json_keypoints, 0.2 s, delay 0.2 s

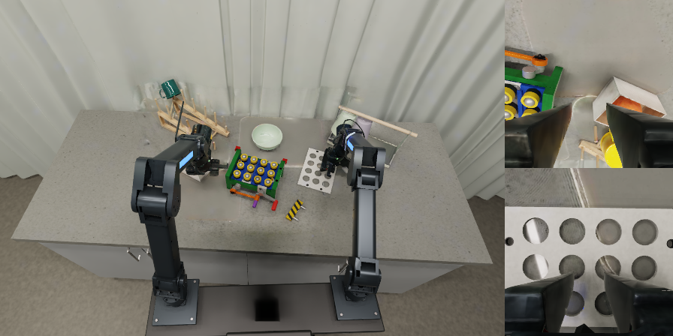R 527 -279 31, 12 29 -95, 93 -35 1, 31. L 408 196 183, 24 -2 -97, 10 100 0, 35. Camera -164 44 1059, 56 -2 -83, -3 -100 0
{"right": {"points": [512.8, -313.6, 145.3, 502.8, -269.8, 31.1, 550.7, -288.0, 31.4]}, "left": {"points": [379.0, 198.9, 299.7, 411.0, 223.7, 183.4, 405.6, 168.8, 183.3]}}

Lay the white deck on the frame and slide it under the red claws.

{"right": {"points": [514.6, -309.4, 131.5, 505.2, -266.1, 17.2, 552.1, -284.4, 17.5]}, "left": {"points": [379.2, 199.0, 299.8, 411.2, 223.6, 183.5, 405.8, 169.0, 183.4]}}
